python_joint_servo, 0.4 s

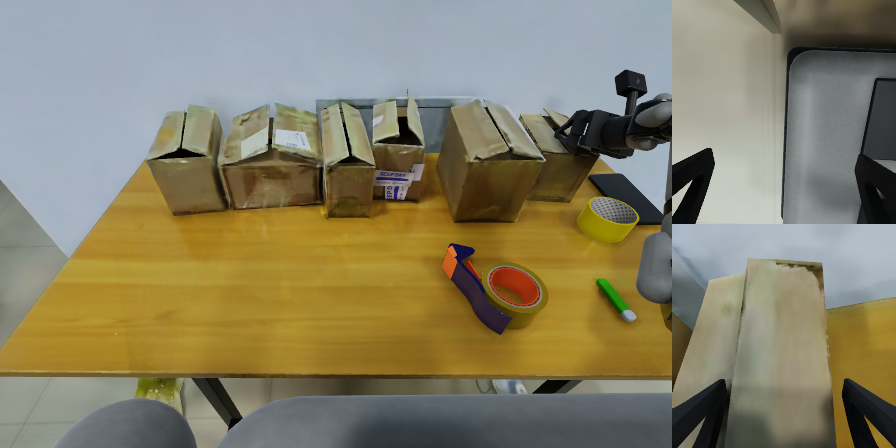R joints -30 24 24 -76 15 57 -28, 687 -451 127, 82 8 -56, -7 -97 -23, 73. L joints 51 25 5 -117 8 52 -1, 172 239 -340, 15 1 -99, 1 -100 0, 89. Torso joints 507. Base. Camera 63 58 481, 72 -1 -69, -1 -100 0
right.servo_j([-0.525, 0.416, 0.420, -1.333, 0.261, 0.995, -0.490])
right.gripper.move(0.073)
left.servo_j([0.898, 0.429, 0.096, -2.039, 0.141, 0.914, -0.021])
left.gripper.move(0.089)
torso.move(0.507)
base.move(0.000, 0.000, 0.000)

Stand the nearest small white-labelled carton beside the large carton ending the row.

right.servo_j([-0.504, 0.416, 0.433, -1.401, 0.265, 1.070, -0.485])
right.gripper.move(0.088)
